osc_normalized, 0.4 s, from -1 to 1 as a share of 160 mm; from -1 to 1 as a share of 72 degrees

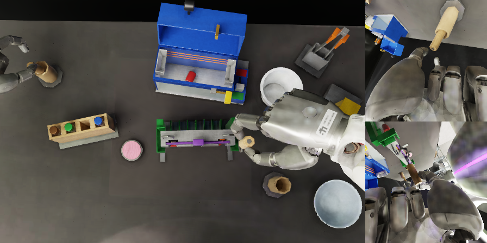R 365 -90 274, -18 53 -83, -89 -45 -9, 14, tips -48 -76 196, -47 -97 196, -29 -70 100, -9 -76 95, 8 -85 85. L 553 369 132, 37 -47 -80, 87 49 11, 30, tips -47 77 194, -44 114 194, -23 78 97, -4 79 91, 17 85 83. Camera 302 11 866, 16 1 -99, 4 -100 -1

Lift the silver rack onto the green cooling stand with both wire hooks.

[-0.122, -0.614, -0.280, -0.058, -0.004, -0.106, 1.00, 0.000, 0.000, 0.000, 0.000, 0.000, 0.000, 0.000, 0.000, 0.000, 0.000, 0.000, 0.000, 0.000, 0.000, 0.000, 0.000, 0.000, 0.000, 0.000, 0.000, 0.000, 0.33, 0.000, 0.000, 0.000, 0.000, 0.000, 0.000, 0.000, 0.000, 0.000, 0.000, 0.000, 0.000, 0.000, 0.000, 0.000]
